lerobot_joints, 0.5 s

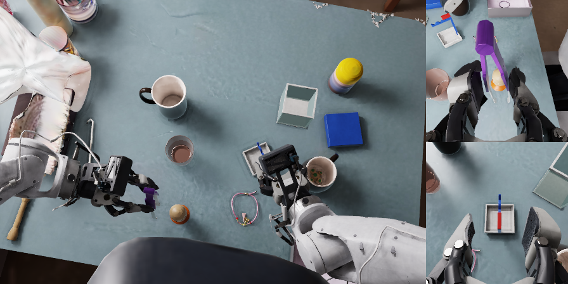R joints 8 -45 -55 -120 12 37 -27, 388 -100 119, 70 47 -54, 56 -83 -1, 63. L joints 32 -15 2 -109 58 -38 23, 255 135 178, -3 -92 -39, -100 1 4, 30. Camera 189 -6 1039, 23 4 -97, 17 -99 0
{"right_j1.pos": 8.1, "right_j2.pos": -45.2, "right_j3.pos": -54.9, "right_j4.pos": -120.2, "right_j5.pos": 11.5, "right_j6.pos": 37.3, "right_j7.pos": -27.4, "right_grip.pos": 52, "left_j1.pos": 32.1, "left_j2.pos": -15.5, "left_j3.pos": 2.5, "left_j4.pos": -109.5, "left_j5.pos": 58.2, "left_j6.pos": -38.0, "left_j7.pos": 23.4, "left_grip.pos": 25}

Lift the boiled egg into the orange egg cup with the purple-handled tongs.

{"right_j1.pos": 8.1, "right_j2.pos": -45.2, "right_j3.pos": -54.9, "right_j4.pos": -120.2, "right_j5.pos": 11.5, "right_j6.pos": 37.3, "right_j7.pos": -27.4, "right_grip.pos": 53, "left_j1.pos": 27.2, "left_j2.pos": -8.1, "left_j3.pos": 1.2, "left_j4.pos": -117.1, "left_j5.pos": 30.9, "left_j6.pos": -36.5, "left_j7.pos": -7.2, "left_grip.pos": 17}
